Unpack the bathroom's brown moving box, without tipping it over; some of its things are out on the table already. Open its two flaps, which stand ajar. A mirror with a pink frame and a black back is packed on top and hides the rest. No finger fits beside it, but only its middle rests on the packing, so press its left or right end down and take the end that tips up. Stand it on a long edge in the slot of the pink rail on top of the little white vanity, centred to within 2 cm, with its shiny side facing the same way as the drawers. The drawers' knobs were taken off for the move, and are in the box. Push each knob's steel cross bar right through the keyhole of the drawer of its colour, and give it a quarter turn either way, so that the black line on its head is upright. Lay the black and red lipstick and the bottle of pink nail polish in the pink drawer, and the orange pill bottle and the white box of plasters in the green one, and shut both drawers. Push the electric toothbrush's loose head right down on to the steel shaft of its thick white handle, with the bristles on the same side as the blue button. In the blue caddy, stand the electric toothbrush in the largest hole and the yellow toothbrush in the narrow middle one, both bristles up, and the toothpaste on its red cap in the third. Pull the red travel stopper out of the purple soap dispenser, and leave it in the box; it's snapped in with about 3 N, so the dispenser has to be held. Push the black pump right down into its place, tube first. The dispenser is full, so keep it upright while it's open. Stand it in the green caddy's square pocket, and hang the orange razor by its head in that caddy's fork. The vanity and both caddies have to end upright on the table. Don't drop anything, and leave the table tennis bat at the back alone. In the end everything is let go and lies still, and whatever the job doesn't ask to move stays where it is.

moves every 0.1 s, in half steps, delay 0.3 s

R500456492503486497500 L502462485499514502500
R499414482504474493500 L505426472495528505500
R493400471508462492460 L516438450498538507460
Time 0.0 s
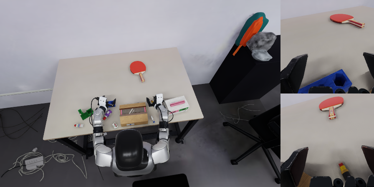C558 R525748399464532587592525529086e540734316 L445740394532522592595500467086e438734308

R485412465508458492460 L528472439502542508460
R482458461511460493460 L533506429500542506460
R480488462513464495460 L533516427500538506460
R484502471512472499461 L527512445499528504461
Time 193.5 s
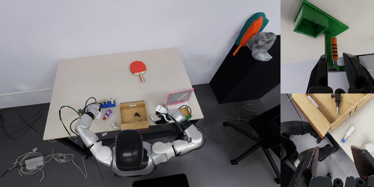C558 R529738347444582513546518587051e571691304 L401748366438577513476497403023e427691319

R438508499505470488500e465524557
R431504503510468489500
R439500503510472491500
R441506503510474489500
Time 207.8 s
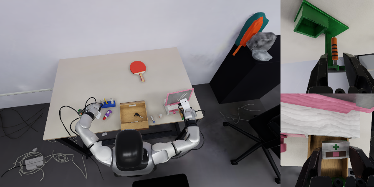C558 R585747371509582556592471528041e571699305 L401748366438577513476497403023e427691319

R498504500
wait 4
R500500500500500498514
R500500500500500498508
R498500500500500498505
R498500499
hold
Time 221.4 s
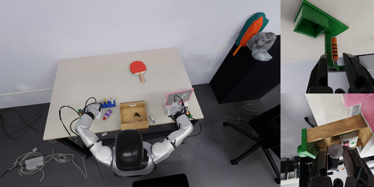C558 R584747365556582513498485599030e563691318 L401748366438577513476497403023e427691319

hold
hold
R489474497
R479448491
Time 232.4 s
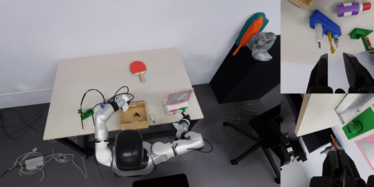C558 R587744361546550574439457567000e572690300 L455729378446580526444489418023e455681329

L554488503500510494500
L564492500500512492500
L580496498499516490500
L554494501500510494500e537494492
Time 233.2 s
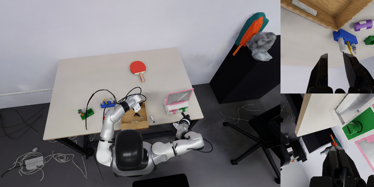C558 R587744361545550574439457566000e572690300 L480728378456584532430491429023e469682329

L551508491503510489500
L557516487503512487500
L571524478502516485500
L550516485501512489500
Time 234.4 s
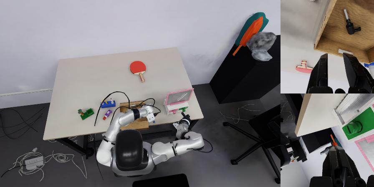C558 R587744361545550574439457566000e572690300 L510740368485590541413508451023e479686326

L530528480499508488500
L528526480501508489500
L528526480502508491500
L523520484500506492500
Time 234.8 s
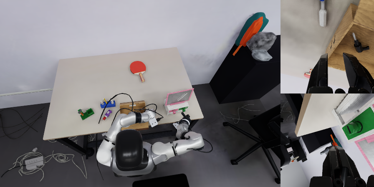C558 R587744361545550574439457566000e572690300 L517746363495591541411515457023e481688326

L517518487500504494500
L514514490500504494500
L514512490501504496500
L512512491499504496500
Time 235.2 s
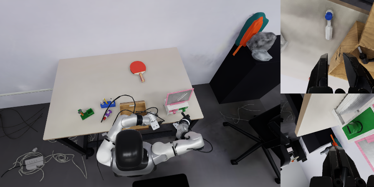C558 R587744361545550574439457567000e572690300 L521750360501591542410519461023e482690326

L512512491499504496500
L510512491501504496500
L509508494
L505506495
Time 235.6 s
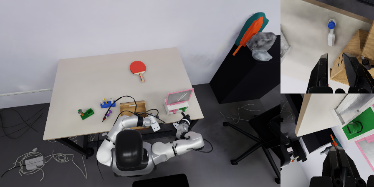C558 R587744361545550574439457567000e572690300 L523752358504591542410522463023e483692325

L501504498
hold
hold
L501518506
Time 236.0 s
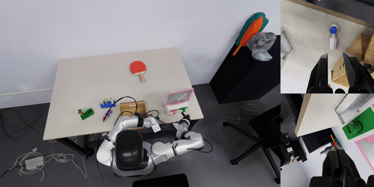C558 R587744361545550574439457567000e572690300 L525753357506590542410523464023e483693325

L503530514
L504532522500500498500
L504524522
L503520518
L502516514
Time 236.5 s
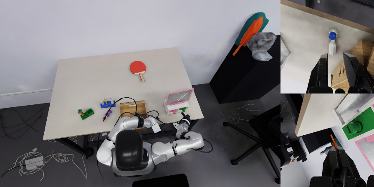C558 R587744361545550574439457567000e572690300 L525758358507591541410523464023e484696325

L500514515
L501506510
L500508508
L500510508
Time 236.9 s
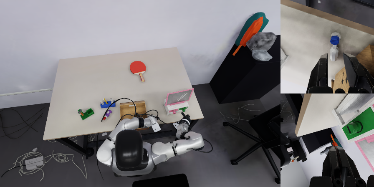C558 R587744361545550574439457567000e572690300 L526761360508591541410524464023e485700324

L500514508
L500506508502502500495
L499504504500502502495
L498506499499502502495
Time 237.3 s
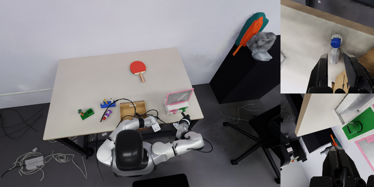C558 R587744361545550574439457567000e572690300 L526762361508591541410524464023e485702323

L498504500
L498504499
L498504499
L498504499
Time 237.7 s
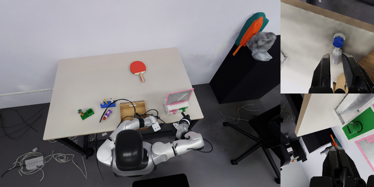C558 R587744361545550574439457567000e572690300 L526763362508591541410524465017e486703323

L498504499
L498502499500500500483
L498502499500500500483
L500502498500500500488
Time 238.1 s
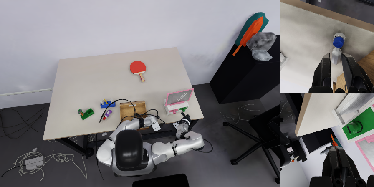C558 R587744361545550574439457567000e572690300 L526763362508591541410524465017e486703323

L500502498498500500488
L500502498498500500488
hold
hold
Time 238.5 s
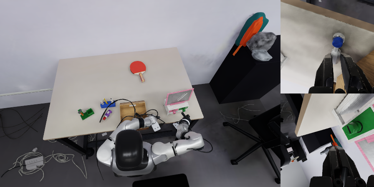C558 R587744361545550574439457567000e572690300 L526763362508590542410524465013e486703323

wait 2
L499460502500496494490
L497420505501492487490
L498414507500484477490
L499436504500478469490
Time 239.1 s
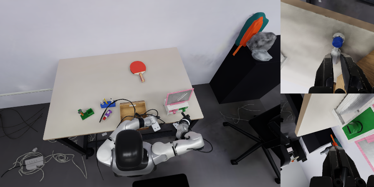C558 R587744361545550574439457567000e572690300 L526762362508591542410524465013e485702323

L498450509503474464490
L497446513505474462490
L498444515505474462490
L500442516507474461490
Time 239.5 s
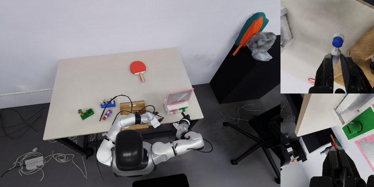C558 R587744361545550574439457567000e572690300 L523751364515589543418535455013e479694327

L500442516507474463490
L498444517507474461490
L494448518507474461490
L492448518507474461490
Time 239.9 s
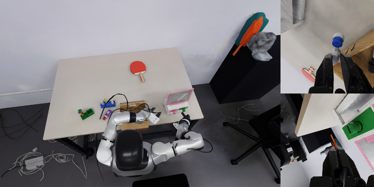C558 R587744361545550574439457567000e572690300 L521743367526584548436552443013e472691330

L489450519507476461490
L487452520507476461490
L481456521507476461490
L477458524508476461490
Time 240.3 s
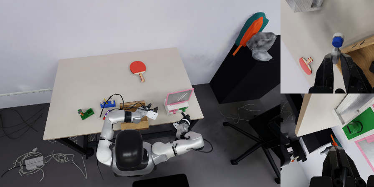C558 R587744361545550574439457567000e572690300 L517736372535575556463566434013e464692331

L472464526508476459490e454540499
L466466529508476459490
L460468535512476460490
L452470539514476459490
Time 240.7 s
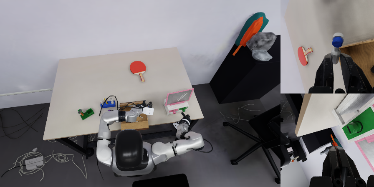C558 R587744361545550574439457567000e572690300 L510734376540568562490571430013e456697331

L448480538513480462490
L448482540513482464490
L463480532513488472490
L461482533513486470490
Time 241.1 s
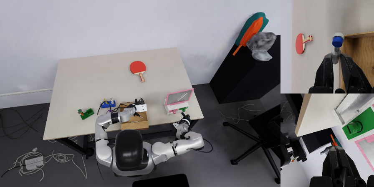C558 R587744361545550574439457567000e572690300 L500735381541559569514571431013e447705330

L449486536512484468490
L455484532511486472490
L452478531511484470490
L446476530508480467490
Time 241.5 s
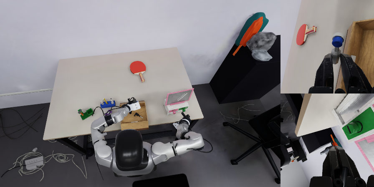C558 R587744361545550574439457567000e572690300 L491739385542552575533568434013e439712325

L436474531505474462490
L439468528504474460490
L442462523504472460490
L443458519502472460490
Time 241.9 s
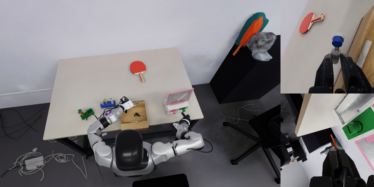C558 R587744361545550574439457567000e572690300 L478742390540544581554560441013e434717320

L448452513500472461490
L449450511501472463490
L452448506499472463490
L455444503497474464490
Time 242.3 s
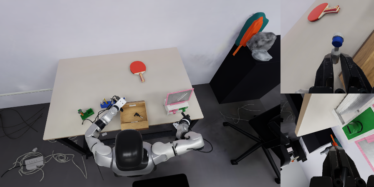C558 R587744361545550574439457567000e572690300 L467741392534539586575544451013e430719316

L457442501496474462490
L458446498495474464490e494504491
L475456498500482475490e499504496
L475456500501484479490
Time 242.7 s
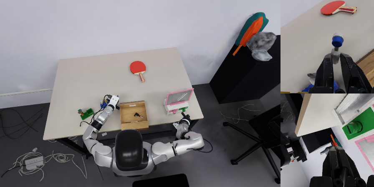C558 R587744361545550574439457567000e572690300 L458737392526538589589527462013e428720313

L477456500501486479490
L475458500501486479490
L484464500502490485490
L485476500503492489490
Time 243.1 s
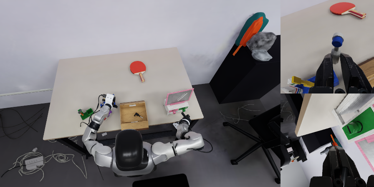C558 R587744361545550574439457567000e572690300 L452733391520539590596509474013e427720312

L487484499504492491490
L488488501504492491490
L488486503504494491490
L488488503504494491490
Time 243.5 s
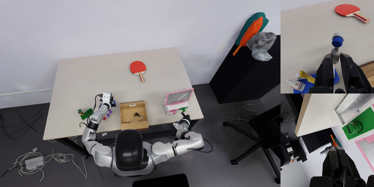C558 R587744361545550574439457567000e572690300 L449733390518540590598502480013e427721311

L490486502504494491490
L495480503507496494490
L499478504507498496490
L501478504508500498490
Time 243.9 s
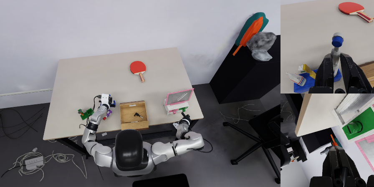C558 R587744361545550574439457567000e572690300 L447735390516541590599497484013e427722310

L501476504508500498490
L501476504506500499490
L501476504506500499490
L503480503
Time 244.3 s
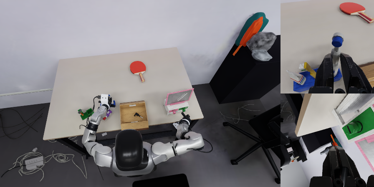C558 R587744361545550574439457567000e572690300 L447735390515540590599496485013e427722310

L502484501
L502490501
L502494501
hold
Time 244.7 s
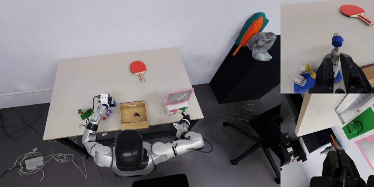C558 R587744361545550574439457567000e572690300 L447733391515538591599495485013e427722310

hold
hold
hold
L500502498
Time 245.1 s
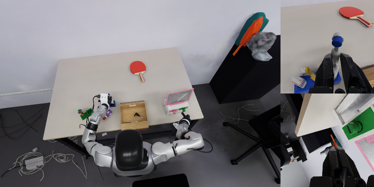C558 R587744361545550574439457567000e572690300 L447732391516538591599496485013e427722310

L500502498502498500490
L501502498504496499490
L501504498504494499490
L501506498
L500508498
L498510499
L498510499
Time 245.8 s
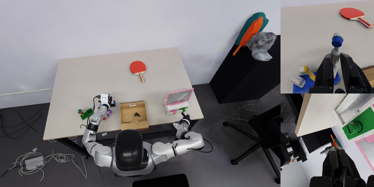C558 R587744361545550574439457567000e572690300 L448733390514536592599495487013e427723310

L498512499
L500514500
L500518500
L498522499
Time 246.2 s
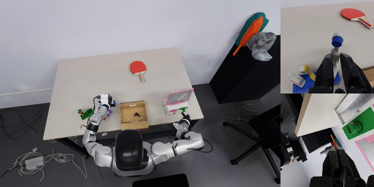C558 R587744361545550574439457567000e572690300 L447733390513536593599495488013e427723309

L498524499
L498524499
L498524499
L498524499
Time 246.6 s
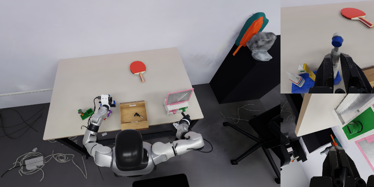C558 R587744361545550574439457567000e572690300 L447735390513535593599495488013e428724309

L500518498
L500512498
L500510498
L500510498
